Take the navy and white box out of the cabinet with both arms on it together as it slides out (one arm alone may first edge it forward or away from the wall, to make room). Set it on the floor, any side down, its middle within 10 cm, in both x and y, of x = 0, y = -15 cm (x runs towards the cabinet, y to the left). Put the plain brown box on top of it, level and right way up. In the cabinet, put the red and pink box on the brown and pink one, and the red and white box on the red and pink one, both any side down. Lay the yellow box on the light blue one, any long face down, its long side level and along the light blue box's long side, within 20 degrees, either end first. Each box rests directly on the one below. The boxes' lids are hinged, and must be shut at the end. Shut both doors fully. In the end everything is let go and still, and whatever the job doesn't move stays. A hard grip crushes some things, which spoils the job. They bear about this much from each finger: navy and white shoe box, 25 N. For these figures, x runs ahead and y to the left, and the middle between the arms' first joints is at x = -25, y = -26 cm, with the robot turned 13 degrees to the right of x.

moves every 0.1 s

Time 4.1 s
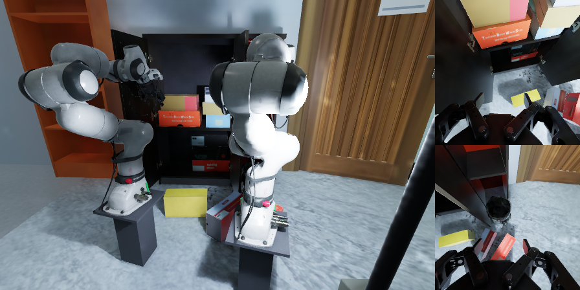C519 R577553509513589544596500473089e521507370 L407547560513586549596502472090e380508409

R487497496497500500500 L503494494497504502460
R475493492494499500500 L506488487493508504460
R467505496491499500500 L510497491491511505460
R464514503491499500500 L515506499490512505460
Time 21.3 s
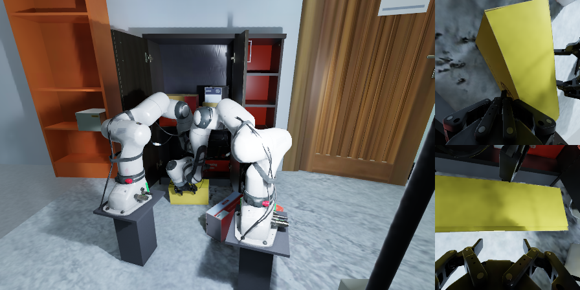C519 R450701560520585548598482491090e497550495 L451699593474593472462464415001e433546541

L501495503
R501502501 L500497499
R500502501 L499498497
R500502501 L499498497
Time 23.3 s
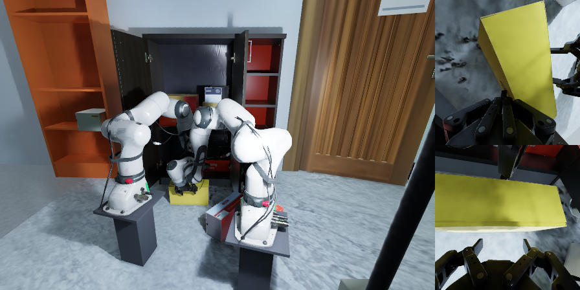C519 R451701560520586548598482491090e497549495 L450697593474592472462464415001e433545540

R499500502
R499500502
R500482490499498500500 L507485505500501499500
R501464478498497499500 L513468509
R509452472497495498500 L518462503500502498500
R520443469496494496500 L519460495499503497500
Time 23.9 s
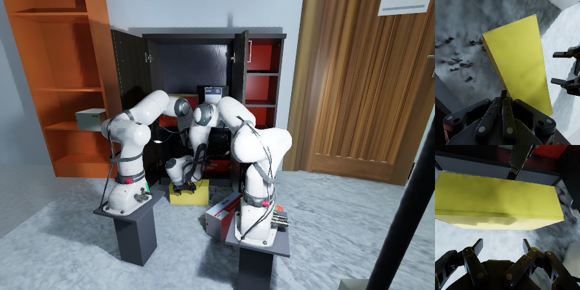C519 R449696557518586547598482495090e498545495 L454691596475593475461466414001e433541539

R529441469496494495500 L518466486498503497500
R539444471494493494500 L515474476497504497500
R545448472493493494500 L514481471497504496500
R548452474493492494500 L513485469497505496500
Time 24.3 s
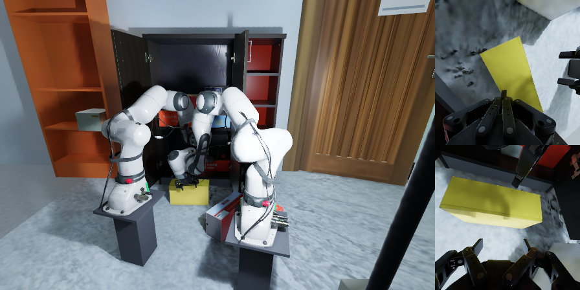C519 R455684552518588545597478505090e502530492 L460684590476594474458466416001e433534537

R550455475492492494500 L514489468498505495500
R550456476492492494500 L514490468498505494500
R549457477492492494500 L514491468498505494500
R548456476492492495500 L514491469498505493500
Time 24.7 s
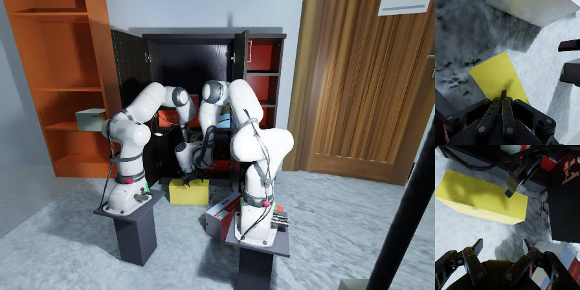C519 R467674549518590540595474516090e510519490 L464682581479594473454466418001e433528534

R547455475492492495500 L514491471497505493500
R546455475492492495500 L514491473497505493500
R545455474492492495500 L514491476496504492500
R545454472492493496500 L515491478495503491500
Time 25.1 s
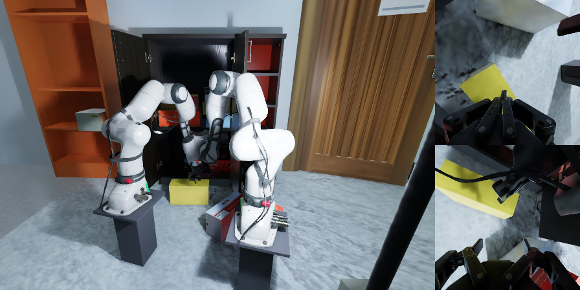C519 R477665545518592534592472527090e518509486 L468680572481594472449466421001e433524532

R544455472492493496500 L515491480494501490500
R543454470492493497500 L515492483493500489500
R542453469492494498500 L515492487492498489500
R541454468492494498500 L514492489491498488500
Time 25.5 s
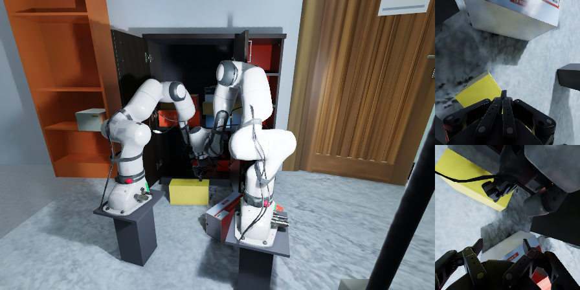C519 R487655540518595526589473538090e526499479 L471679566486594468446466423001e431522532

R543457465491494500500 L517493488490497487500
R544461463490493502500 L519493485488497486500
R538469467492495502500 L517494487490497488500
R539482468491495505500 L519498483489498487500
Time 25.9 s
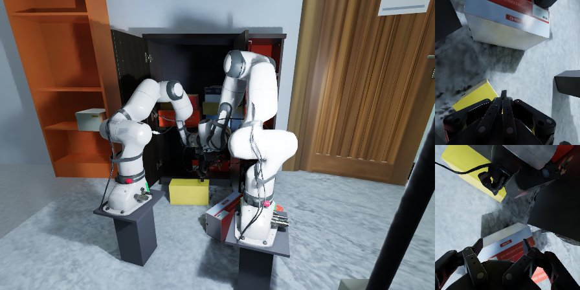C519 R496646534514598517586480547090e533491470 L474677562495592461444465425001e427522534

R538493467489495507500 L523501478489498486500
R536509467487494511500 L526506472489499484500
R535521469487493514500 L528509469490499483500
R526519476491496511500 L524509479492498486500
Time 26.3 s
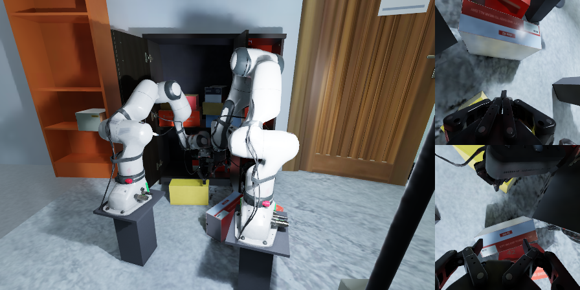C519 R506648528502600505583495555090e540490468 L479678553504588453440464428001e424523537

R522526475492496511500 L523509482494498486500
R518531474493496511500 L523508484494498486500
R517534472493495512500 L524507483495498486500
R520536469495495512500 L524506482495497486500
